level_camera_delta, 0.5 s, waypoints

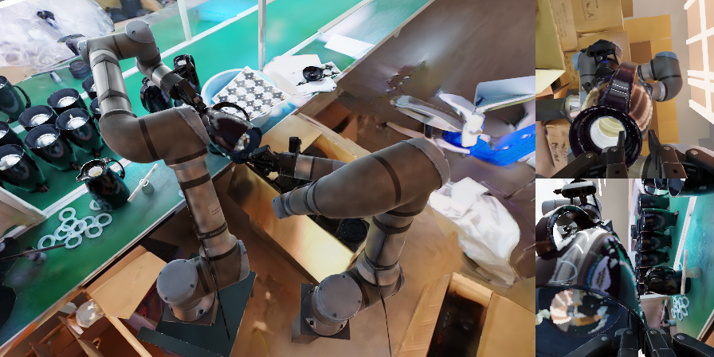R -59 725 574, -97 5 22, 4 100 -4, 6. L -195 636 699, 73 7 -68, -2 -99 -11, 29. Camera 1045, 2 83 56, 100 -2 0

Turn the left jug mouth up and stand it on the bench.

R500500500500500500495 L508500492500500499471
